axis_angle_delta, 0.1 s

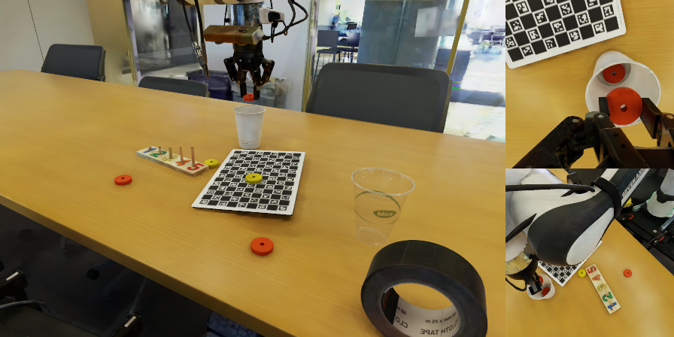R 793 -28 153, 10 -2 -100, 13 99 -1, 37. Camera -9 -370 352, 83 35 -43, 39 -92 1

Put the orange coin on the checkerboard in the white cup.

position: 1.2 0.6 -1.1; rotation: 0.91 0.30 -0.27 0.8; gripper: 0.0
